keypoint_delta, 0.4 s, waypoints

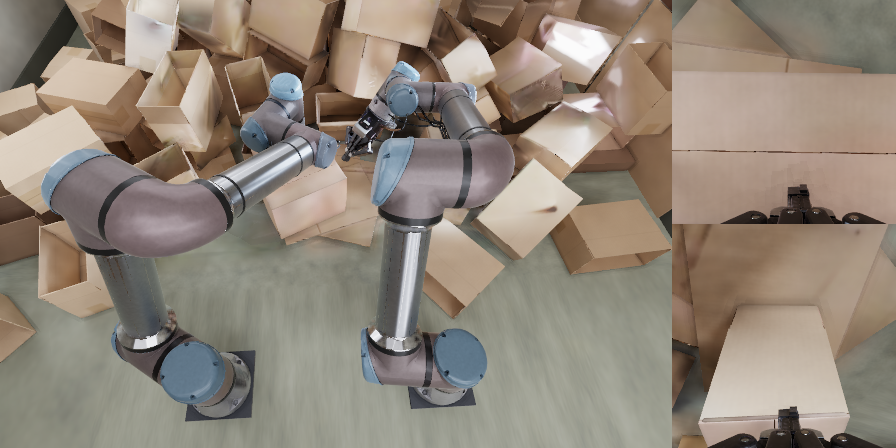R 22 864 770, -54 79 -29, 46 0 -89, 0. L -138 853 734, -4 100 8, -89 0 -46, 0. Camera 1119, -1 86 52, 100 1 0

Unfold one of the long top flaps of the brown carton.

R499505500497499503501499495 L500509500504500502496500498
